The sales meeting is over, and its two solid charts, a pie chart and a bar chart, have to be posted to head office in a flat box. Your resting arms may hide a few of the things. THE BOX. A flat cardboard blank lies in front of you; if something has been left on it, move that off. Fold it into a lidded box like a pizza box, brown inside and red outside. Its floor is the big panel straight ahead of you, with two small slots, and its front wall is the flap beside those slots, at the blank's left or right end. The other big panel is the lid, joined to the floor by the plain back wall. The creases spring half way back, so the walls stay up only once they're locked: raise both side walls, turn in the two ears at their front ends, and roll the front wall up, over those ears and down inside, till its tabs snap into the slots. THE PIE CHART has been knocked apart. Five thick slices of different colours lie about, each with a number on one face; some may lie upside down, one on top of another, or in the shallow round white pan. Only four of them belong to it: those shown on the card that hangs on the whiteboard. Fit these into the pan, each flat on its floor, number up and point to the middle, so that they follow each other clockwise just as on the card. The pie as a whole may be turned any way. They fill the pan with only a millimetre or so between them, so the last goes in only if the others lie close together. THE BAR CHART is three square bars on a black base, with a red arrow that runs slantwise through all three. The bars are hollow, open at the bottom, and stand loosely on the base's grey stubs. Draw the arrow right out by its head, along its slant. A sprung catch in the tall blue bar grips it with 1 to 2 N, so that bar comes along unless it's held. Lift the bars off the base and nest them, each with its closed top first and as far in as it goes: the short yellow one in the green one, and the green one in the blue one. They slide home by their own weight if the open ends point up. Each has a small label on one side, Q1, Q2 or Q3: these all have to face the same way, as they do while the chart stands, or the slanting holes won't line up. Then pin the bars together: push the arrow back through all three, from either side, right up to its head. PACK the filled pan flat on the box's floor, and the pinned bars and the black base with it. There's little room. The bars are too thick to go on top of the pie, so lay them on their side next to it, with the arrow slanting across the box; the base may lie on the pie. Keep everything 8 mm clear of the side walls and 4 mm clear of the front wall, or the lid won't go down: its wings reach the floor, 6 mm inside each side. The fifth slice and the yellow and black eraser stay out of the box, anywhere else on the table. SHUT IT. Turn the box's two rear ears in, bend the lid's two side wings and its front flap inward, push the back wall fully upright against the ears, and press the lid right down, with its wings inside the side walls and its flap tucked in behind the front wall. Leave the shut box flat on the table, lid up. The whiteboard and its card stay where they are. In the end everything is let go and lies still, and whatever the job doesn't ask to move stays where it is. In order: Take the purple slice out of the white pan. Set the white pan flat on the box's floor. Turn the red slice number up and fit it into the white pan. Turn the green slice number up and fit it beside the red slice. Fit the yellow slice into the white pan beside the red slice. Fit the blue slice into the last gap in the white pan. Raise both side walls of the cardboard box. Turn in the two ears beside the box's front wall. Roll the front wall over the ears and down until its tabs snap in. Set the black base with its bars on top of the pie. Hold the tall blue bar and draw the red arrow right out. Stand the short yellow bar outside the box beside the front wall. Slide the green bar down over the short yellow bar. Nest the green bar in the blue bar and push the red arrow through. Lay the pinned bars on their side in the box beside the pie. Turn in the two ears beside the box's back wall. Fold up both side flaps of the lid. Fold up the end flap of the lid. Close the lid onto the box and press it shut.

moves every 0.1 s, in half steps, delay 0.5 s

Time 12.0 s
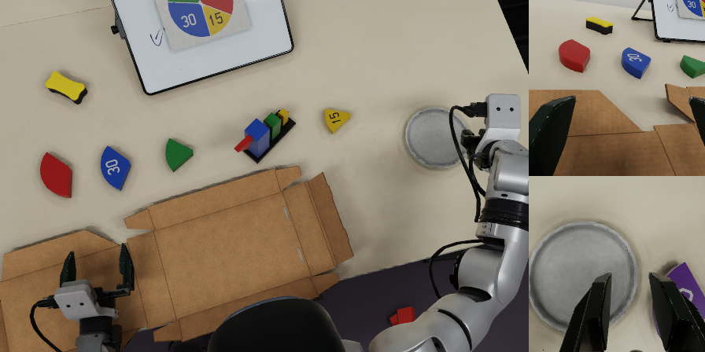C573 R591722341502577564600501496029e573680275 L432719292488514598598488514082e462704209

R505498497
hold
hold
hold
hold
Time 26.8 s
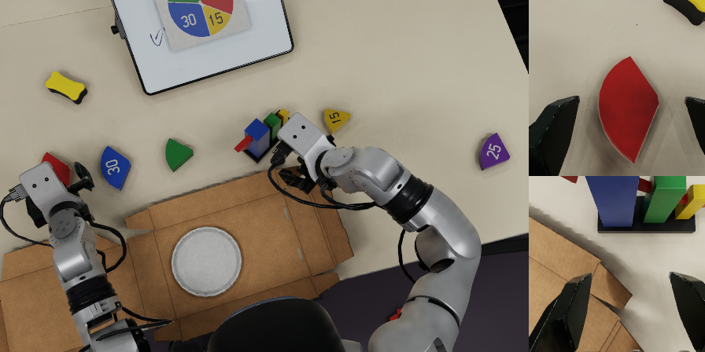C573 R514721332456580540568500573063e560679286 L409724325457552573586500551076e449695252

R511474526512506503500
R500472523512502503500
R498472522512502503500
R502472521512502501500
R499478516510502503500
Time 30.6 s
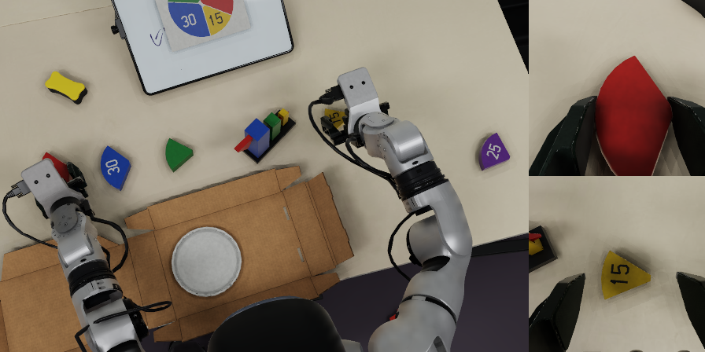C573 R534723352477577560593500536071e558679287 L406730328455551573586501552051e449689259

L501504498
L501504498
L501504498
L501504498
L501504498
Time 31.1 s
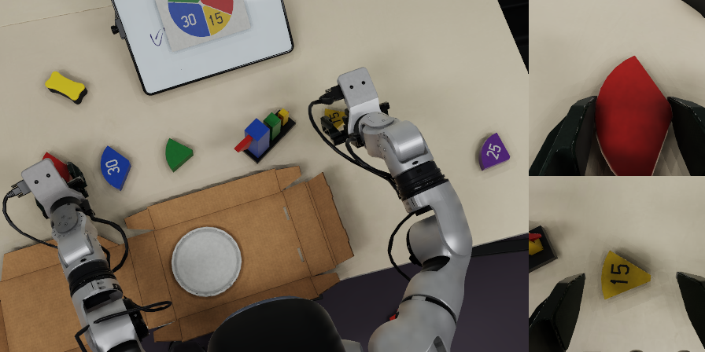C573 R534723352477577560593500536071e558679287 L406730328455551573586501552051e449690258

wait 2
L512474495500508500490
L524444490500514500490
L565418484500536500490
L598394485508556502490
L623396484512570503490
L635412481512576501490
L643442475509578498490
L645458470509580498490
L646472466509582498490
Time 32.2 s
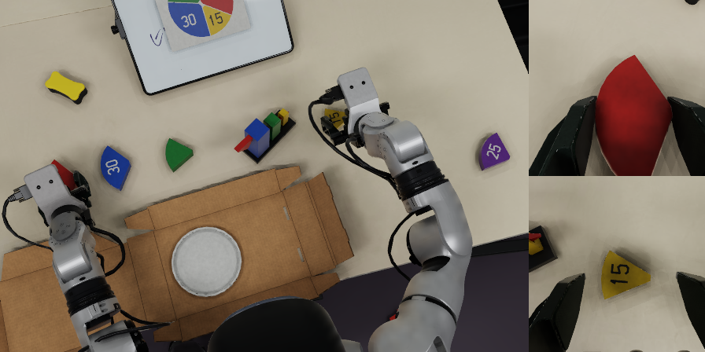C573 R535723352477577560593500536071e558679287 L412725323465556575591502541051e448695250

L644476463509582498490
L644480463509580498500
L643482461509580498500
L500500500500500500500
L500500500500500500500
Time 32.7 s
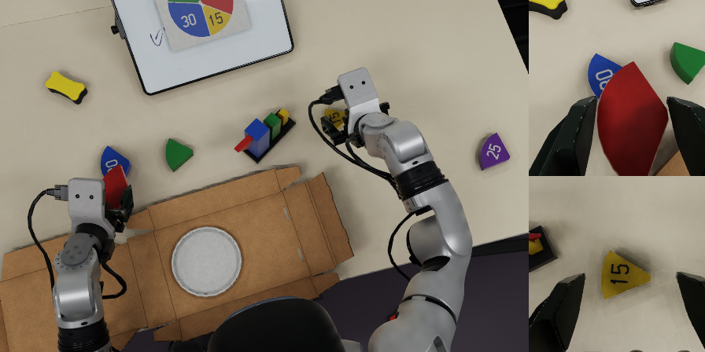C573 R535723352477577560593500536071e558679287 L440715317511555583599500487043e442696239

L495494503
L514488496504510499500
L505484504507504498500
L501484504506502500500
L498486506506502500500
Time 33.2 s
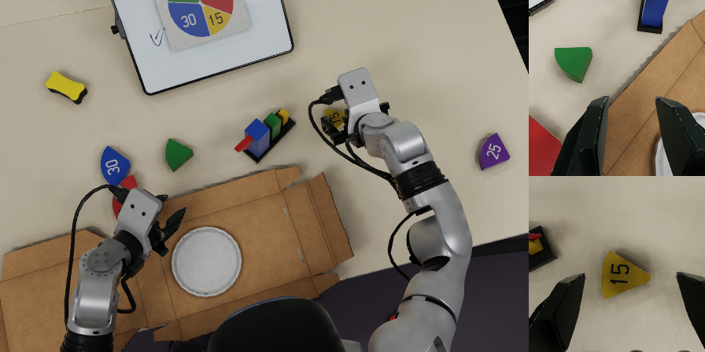C573 R535723352477577560593500536071e558679287 L462715311544555571586498448033e440695236

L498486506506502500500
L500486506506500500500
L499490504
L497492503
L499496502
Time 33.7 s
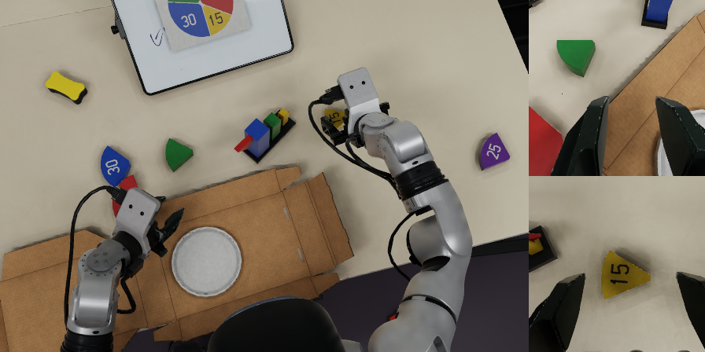C573 R535723352477577560593500536071e558679287 L463716310545556570585497448033e440695236

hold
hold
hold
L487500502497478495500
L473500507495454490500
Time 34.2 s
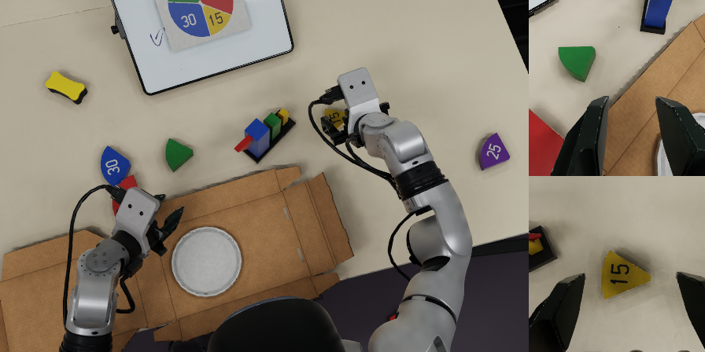C573 R535723352477577560593500536071e558679287 L463714310546554571585498447033e440695236

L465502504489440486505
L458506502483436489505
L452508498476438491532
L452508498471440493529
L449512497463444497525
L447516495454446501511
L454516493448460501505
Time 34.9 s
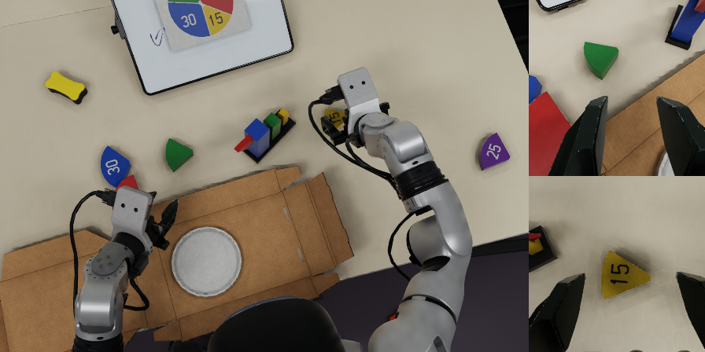C573 R535723352477577560593500536071e558679287 L459713312529554579595491471036e445699237

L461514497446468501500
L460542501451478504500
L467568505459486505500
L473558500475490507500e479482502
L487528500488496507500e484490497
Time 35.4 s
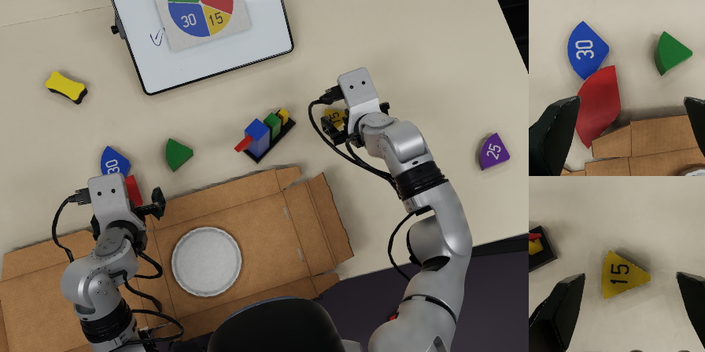C573 R535723352477577560593500536071e558679287 L446713313493571570597490520075e452698249

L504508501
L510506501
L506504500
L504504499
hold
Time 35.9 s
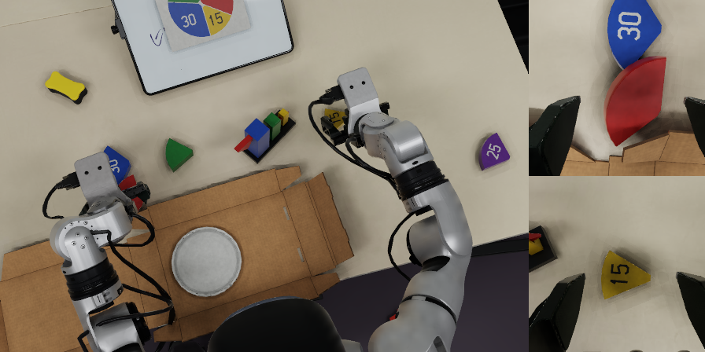C573 R535723352477577560593500536071e558679287 L438721314482587546593500537075e449691257

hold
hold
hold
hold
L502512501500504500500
